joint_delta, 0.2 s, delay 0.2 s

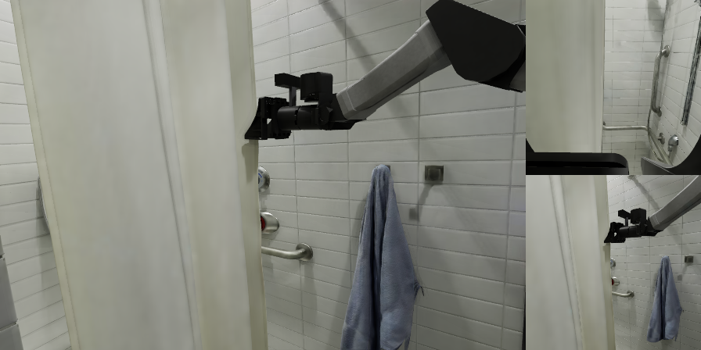R joints 8 152 129 27 -19 0, 724 155 181, 89 45 7, 45 -89 2, 60. Camera 80 443 163, 90 -42 -13, -43 -90 -6

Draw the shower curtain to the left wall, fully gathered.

R509534524463509497501
